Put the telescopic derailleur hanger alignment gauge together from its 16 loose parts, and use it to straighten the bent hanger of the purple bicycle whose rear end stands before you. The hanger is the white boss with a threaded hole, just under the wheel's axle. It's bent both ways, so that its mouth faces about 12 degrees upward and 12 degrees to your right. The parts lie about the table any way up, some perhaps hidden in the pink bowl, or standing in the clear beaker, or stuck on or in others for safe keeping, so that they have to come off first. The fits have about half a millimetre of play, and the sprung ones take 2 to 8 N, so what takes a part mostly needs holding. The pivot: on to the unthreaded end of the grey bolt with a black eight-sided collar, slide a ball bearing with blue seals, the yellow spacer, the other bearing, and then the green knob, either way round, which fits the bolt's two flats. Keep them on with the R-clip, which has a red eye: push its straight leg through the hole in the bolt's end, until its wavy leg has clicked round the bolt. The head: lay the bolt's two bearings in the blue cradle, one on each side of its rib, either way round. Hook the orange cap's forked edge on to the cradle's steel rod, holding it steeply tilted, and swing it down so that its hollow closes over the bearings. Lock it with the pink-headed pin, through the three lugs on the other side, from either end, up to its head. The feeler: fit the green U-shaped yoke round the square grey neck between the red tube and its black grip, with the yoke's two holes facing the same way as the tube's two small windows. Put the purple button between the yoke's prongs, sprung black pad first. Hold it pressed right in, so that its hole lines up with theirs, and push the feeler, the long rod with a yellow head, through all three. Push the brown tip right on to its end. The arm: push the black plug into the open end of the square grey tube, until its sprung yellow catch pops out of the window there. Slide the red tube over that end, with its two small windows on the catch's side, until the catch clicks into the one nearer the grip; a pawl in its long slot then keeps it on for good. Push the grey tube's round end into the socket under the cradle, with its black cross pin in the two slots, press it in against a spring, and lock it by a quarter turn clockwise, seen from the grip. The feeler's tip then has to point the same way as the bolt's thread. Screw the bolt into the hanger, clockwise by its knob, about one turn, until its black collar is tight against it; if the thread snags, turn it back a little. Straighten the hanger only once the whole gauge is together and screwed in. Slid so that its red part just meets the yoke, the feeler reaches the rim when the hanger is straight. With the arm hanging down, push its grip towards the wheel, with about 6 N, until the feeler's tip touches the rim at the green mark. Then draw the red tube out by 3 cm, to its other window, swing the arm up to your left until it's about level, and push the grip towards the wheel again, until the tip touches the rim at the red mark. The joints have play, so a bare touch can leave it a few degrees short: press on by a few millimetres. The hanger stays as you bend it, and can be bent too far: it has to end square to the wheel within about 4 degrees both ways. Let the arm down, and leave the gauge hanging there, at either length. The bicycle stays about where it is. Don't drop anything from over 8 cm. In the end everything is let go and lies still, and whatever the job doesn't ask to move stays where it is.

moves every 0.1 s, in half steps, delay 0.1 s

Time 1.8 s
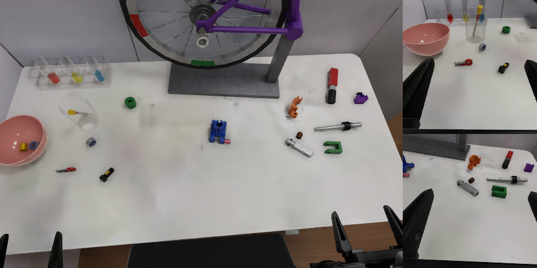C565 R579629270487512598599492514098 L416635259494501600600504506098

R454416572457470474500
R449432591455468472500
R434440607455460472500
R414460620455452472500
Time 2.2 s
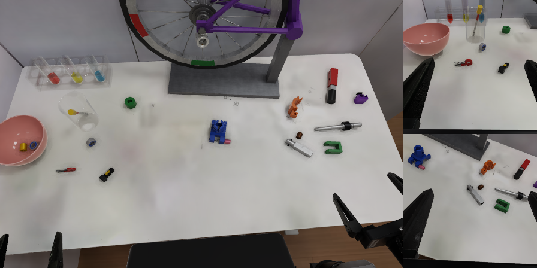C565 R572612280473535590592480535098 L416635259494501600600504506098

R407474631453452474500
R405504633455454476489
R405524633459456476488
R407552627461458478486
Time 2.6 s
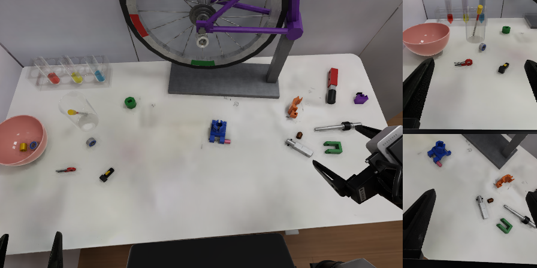C565 R559604296459555573576476560090 L416635259494501600600504506098

R412570618463462480491
R416588604467466484488
R419594590469470486492
R424602576471470486489
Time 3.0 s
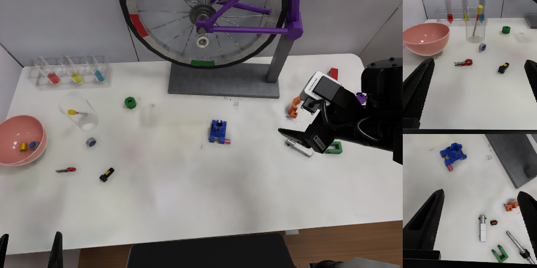C565 R544613315451571551556480581074 L416635259494501600600504506098

R422604570475470489492
R425616560473472489495
R423622552473472489500
R424632542472470491500
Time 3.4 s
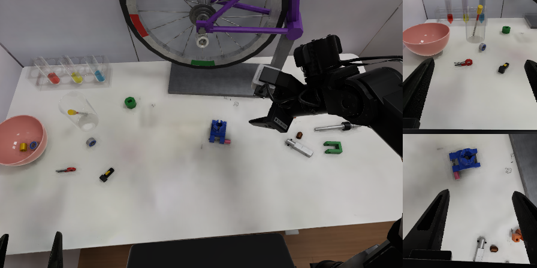C565 R531628327449580531537488592064 L416635259494501600600504506098

R426640536474470491500
R439632523476476491500
R449618513478480493500
R468580504484488495500
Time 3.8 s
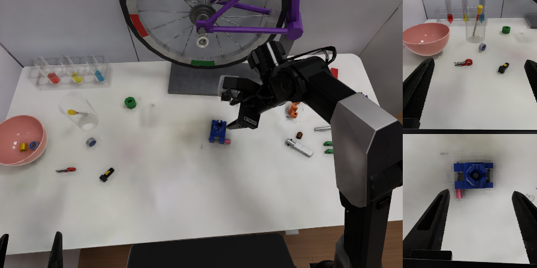C565 R518649333449585510519499598064 L416635259494501600600504506098

R484546503492496498500
R494518502
R496504502
hold
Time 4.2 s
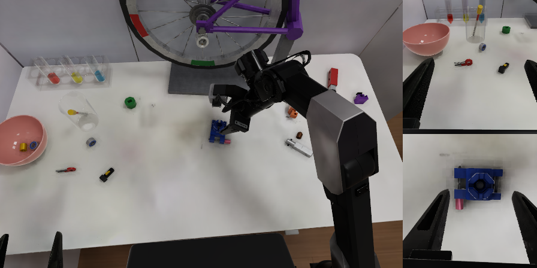C565 R515657333450587505515503599064 L416635259494501600600504506098

hold
R496516500498500502484
R494528500498500502484
R496524498498502500491
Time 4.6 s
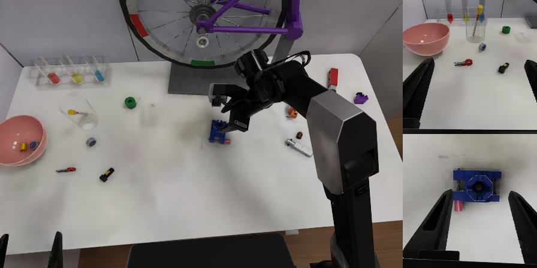C565 R515657334449586505515503599053 L416635259494501600600504506098

R494524498
R494524502
R494524500
R496524500
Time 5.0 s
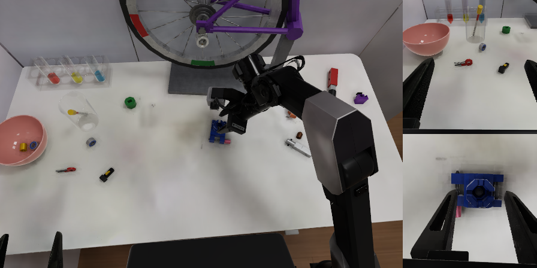C565 R514661334449586505515503599048 L416635259494501600600504506098

R496520500500500498500
R494518500
R492518500
R494516500
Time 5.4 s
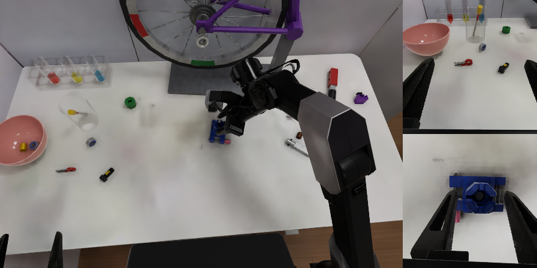C565 R513664334449586506515502599048 L416635259494501600600504506098

R496512498
R498510500
R500506500500502500460
R500506500500502500460
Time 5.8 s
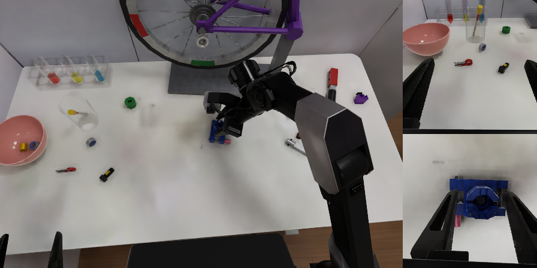C565 R512665334449586505515503599041 L416635259494501600600504506098

R502504500498500498467
R502502500498500498471
R500504500498500500471
R500504500500500500471
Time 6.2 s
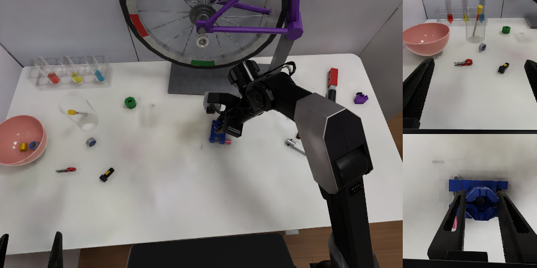C565 R512665334450586505515503599030 L416635259494501600600504506098

hold
hold
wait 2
R500484500 L506484502497504490500
R500464500 L512468503493510482500
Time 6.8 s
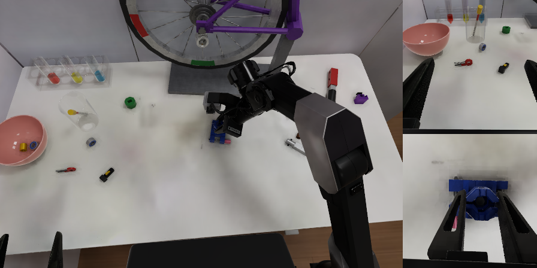C565 R512665334450586505515503599030 L416635259494502600600502506098

R494442498508496498490 L525428515482520465500
R488424497518490499490 L537402524473526449500
R471420478538476496490 L550386541465526446500
R460426466556466493490 L559390551463526448500
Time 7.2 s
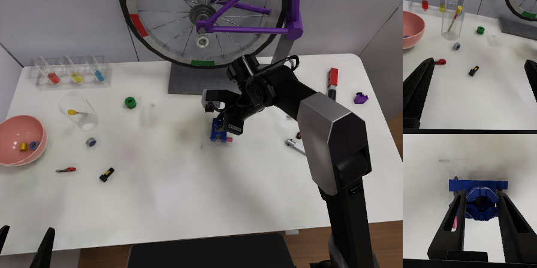C565 R512659333453588508511497599030 L422621262511516598596473493098

R447424445565458491490 L563410561458520452477
R443418437571454492490 L573428564456518456477
R441412435573452492490 L597456559454522462466
R441412433571454492490 L615474556454524464477
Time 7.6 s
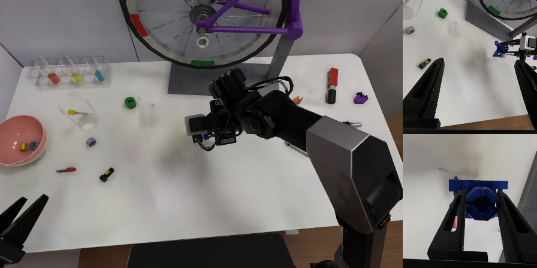C565 R503650326457584533480455587030 L434605273531535588579439496072

R441416435571454492490 L611492556453512472485
R441420433571452492490 L612502550453508476495
R443422433569454492490 L612510536459508482500
R445424433569454492490 L607514528463506486500
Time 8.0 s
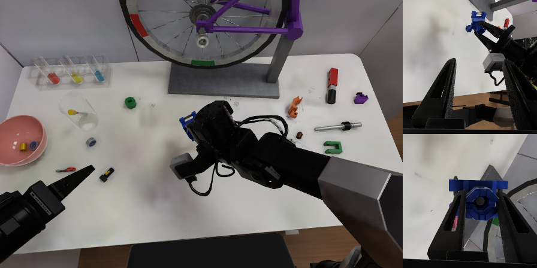C565 R493638316450567555451426545030 L455603282547552571563424513051

R445426433569454492490 L585524524474506491500
R447430435567454491490 L565530529486504495500
R447432435567454491490 L535530524
R447432435567456491490 L517524519498502502500
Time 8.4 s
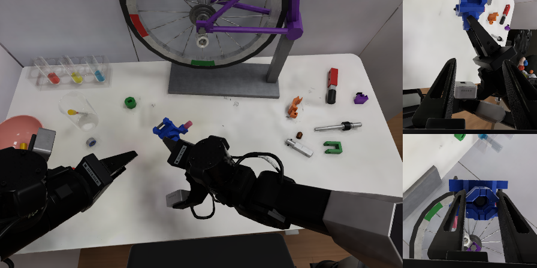C565 R482626305436543564436424488030 L469607288552558562559422523051

R459446448550464495490 L507516512
R468460458536472498490 L506510508
R483474477520486499490 L504506504
R495484490508496502490 L502504502
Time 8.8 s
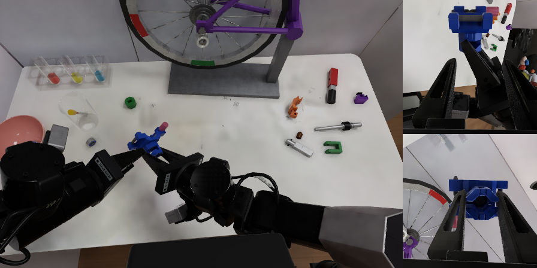C565 R475619296424528559439438451030 L471609290553559562559423523051

R498488496
R500488498
R500490498
R500490498
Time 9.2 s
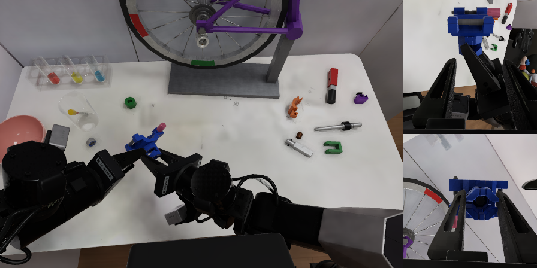C565 R474618296424526559439439449030 L471609290553559561559423523051

R500490498
R500492498
R500494500
hold
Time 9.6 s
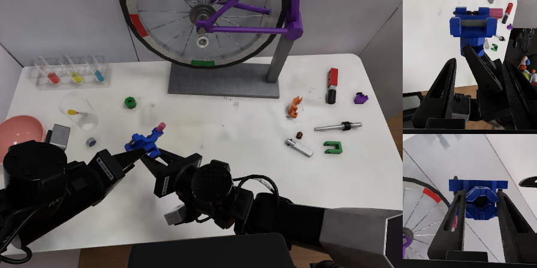C565 R474617295423526559440439449030 L472609290553559561559423523051

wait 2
L502506504
L503510510
L507522516
L509526520
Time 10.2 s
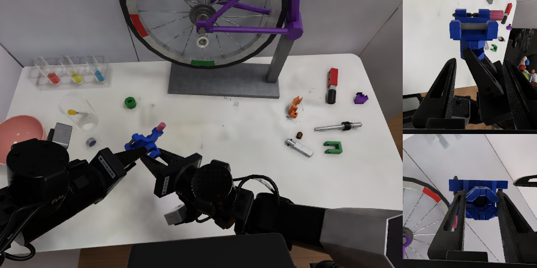C565 R474617295423525559440439448030 L472610291553558562559422523051

L509526518
L505516510
L504512508
L506510508
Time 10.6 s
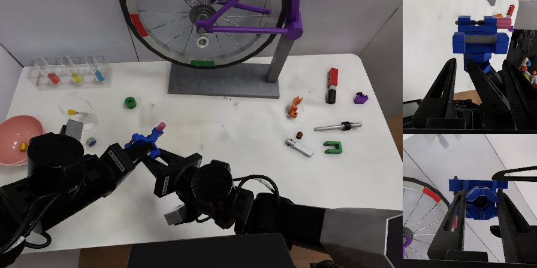C565 R474617295423525559440439448030 L474614294553559561559423523051

L505512510
L506514508
L504510504
L504508504
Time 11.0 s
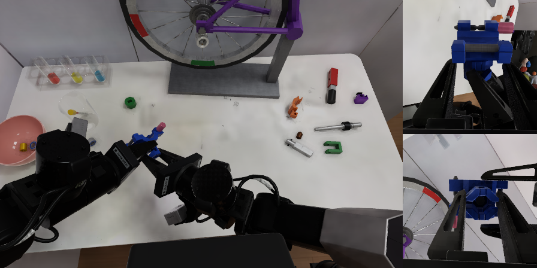C565 R474617295423525559440439448030 L475615296553559561559423523051

L506508508
L504508506
L502506502
hold
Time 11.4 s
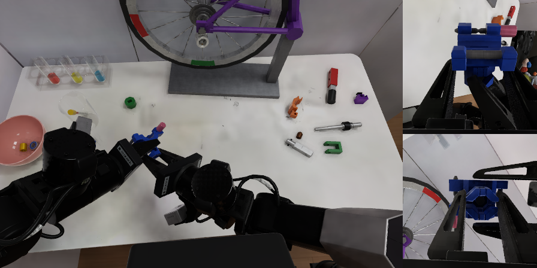C565 R474617295423525559440439448030 L476617297553559561559423523051

L500500500500500500460
L500500500500500500460
L500500498500500500464
L500502498500500500472
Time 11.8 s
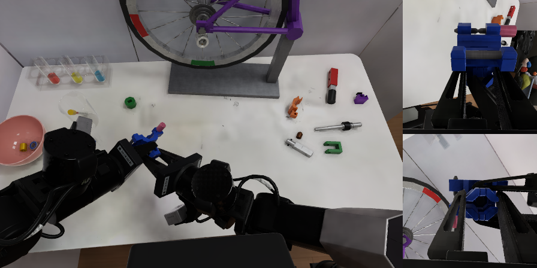C565 R474617295423525559440439448030 L476617297553559561559423523030

L500502500500500500472
L498500500500500500472
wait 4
R500500500500500500514
R500500500500500500511
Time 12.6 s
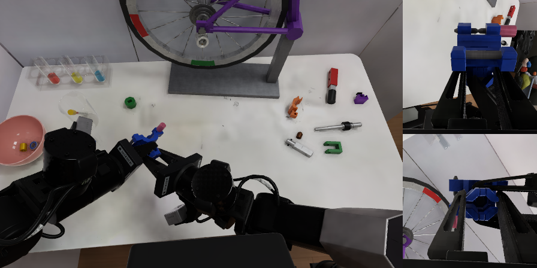C565 R474617295423526559440439448030 L476617297553559561559423523030

R500500500500500500508
hold
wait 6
R510498495
R521492489498502500500
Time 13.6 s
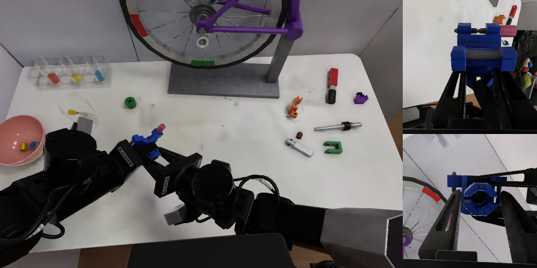C565 R474617295423525559440439448040 L476618297552559561560423523030

R537486476 L498498498
R546478464 L496496496502502502490
R562480469496492498493 L481492481517516515490
R573482480490486495493 L464486466531532528490
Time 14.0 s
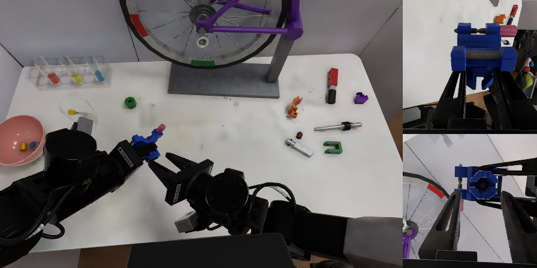C565 R481616291423527558439439449038 L475618297552559561563425520030

R542484506494494500495 L458520464533532526490
R501486526 L462560470531526522490
R479502523 L473562477513514515490
R479516517 L485534487502504506490
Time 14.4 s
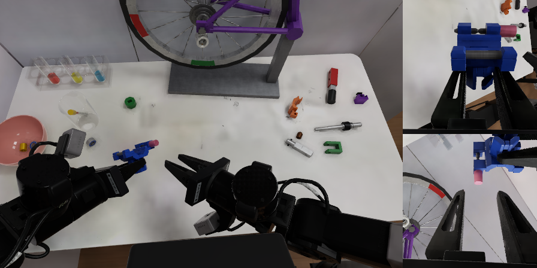C565 R486613291421529554441438448032 L469623291556555562576436489030

R487514509
R494506506 L498494498
R496502502
hold
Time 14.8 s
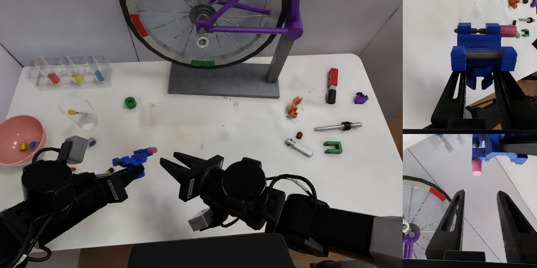C565 R484615292421530554441438449032 L468625290555556562577437488030

hold
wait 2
R494502504500498500500
R490506507
R479514515
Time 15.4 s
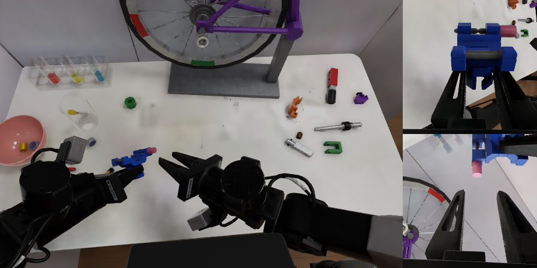C565 R484615293421530553442438448032 L467625290555555562577437488030

R473520517498498496500
R473522515
R479518515
R483516511
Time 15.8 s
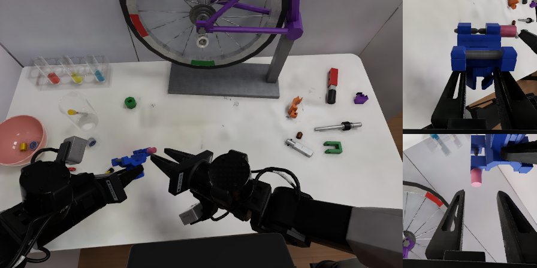C565 R479617295420530552442438448032 L467625290555555562577437488030

R485514509
R487512509
R492508508
R492506508
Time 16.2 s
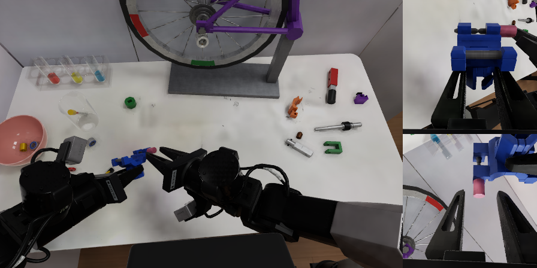C565 R477619297421531552441438448032 L467625290555555562577437488030

R490506507
R492506506
R496506504
R498504502
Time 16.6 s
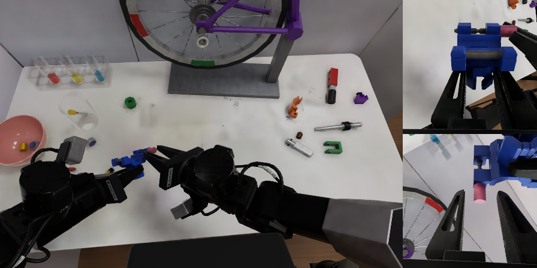C565 R475620298421532552441438448032 L467625290555555562577437488030

R498500502500500500468
R500500502500500500468
R500500500500500500482
R500500500500500500489
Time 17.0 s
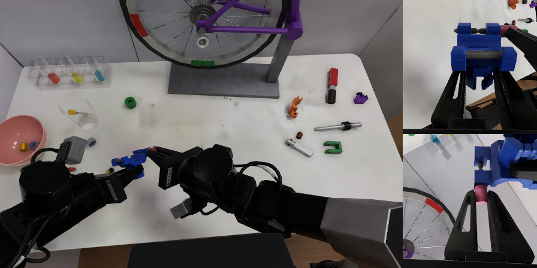C565 R475620298421532552441438448012 L467625290555555562577437488030

R500500500500500500489
R500500500500500500489
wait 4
R506498498
R510498497500500498490
R518488497
R526482495
R532476496
R534472496
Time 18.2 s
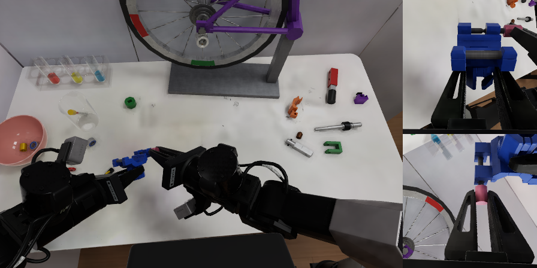C565 R477619297421532552441439448012 L468625290556555562576437487030

R534472496
R534472496
R532474498
R528476497
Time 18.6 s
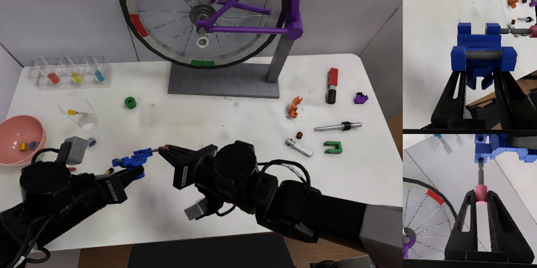C565 R482614297421532552441439448012 L468625290556555562576437488030

R520482499
R512488499
R506492498
R504496498
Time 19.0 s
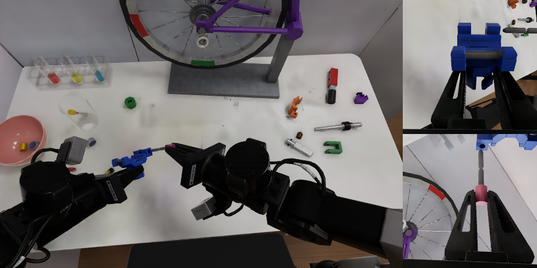C565 R485612297421532552441439448012 L468625290556555562576437488030

R504498498
hold
hold
hold
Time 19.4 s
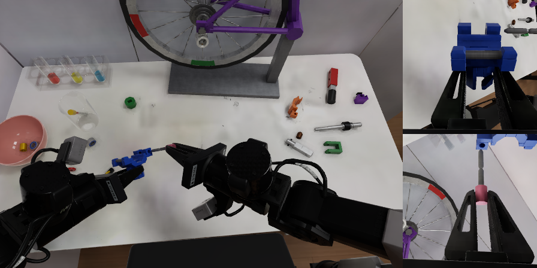C565 R486612296421532552441439448012 L468625290556555562576437488030

hold
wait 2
R510508503490504505490 L497514516500498508490
R522516503479510511490 L494528530499496516490
R548536508461520518490 L487560557496492530490
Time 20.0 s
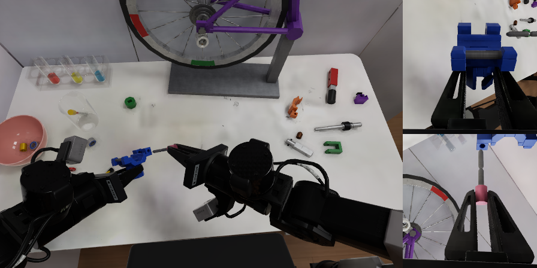C565 R487613296421533552441435452012 L467626291554557563578439488030

R570550510447528527490 L484582577494490542490
R585560514440534529490 L479600591491488550490
R589562515436534529490 L479606593491488552490
R591562515436536531490 L479608591489486550490
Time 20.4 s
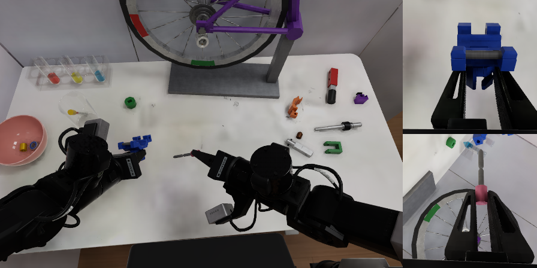C565 R499624298424540552451413495012 L463641306530570565593465495030

R593562519436538531490 L479608589489488550490
R593564517436536529490 L484588573492492542490
R595566521436538529490 L489570556492492532490
R595568521434538529490 L494538530497496516490
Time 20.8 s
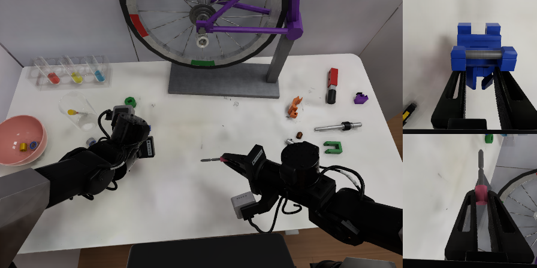C565 R516637299426548547475415547012 L459659322501578562600496503030

R595574521433538527490 L499516514500500506490
R597574525433540527490 L498502504
R599578525431542526490
R599580523428542528490
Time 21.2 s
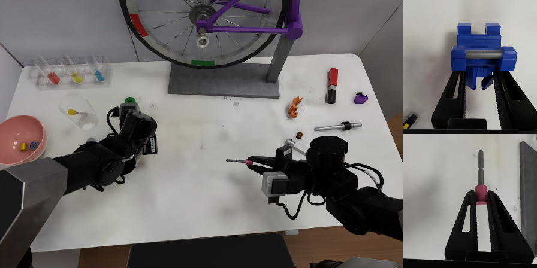C565 R532649301425552540506444583012 L459662325497579562600500504030

R599582519426540528490
R589574519437536523490
R577564522445532519490
R547540516467520512490
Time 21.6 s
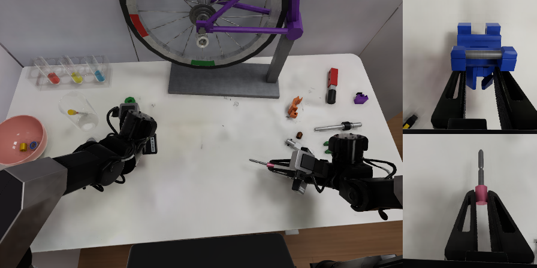C565 R548661303423554533532489594012 L459662325497578562600501504030

R525524511484512505490
R508512504492504502490
R502504502
hold
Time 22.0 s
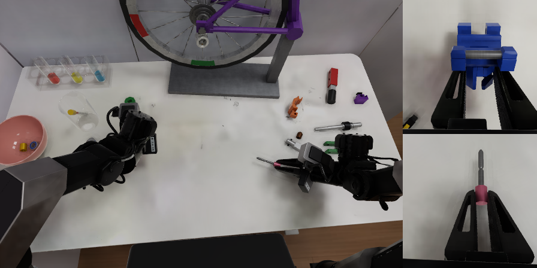C565 R552666305423555532539501592012 L459662325497578562600501504030

hold
hold
R498514500 L502512498
R498524498500500498490 L504522496
R496524494 L504522494
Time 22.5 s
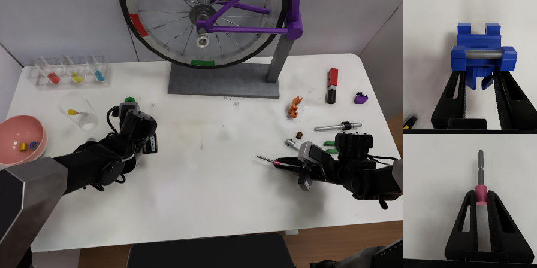C565 R552666306423554534539499592012 L459662326497578563600500504030

R498524492 L502524492
R498520496 L502520496
R498520496 L504520496
R498520496 L504520494
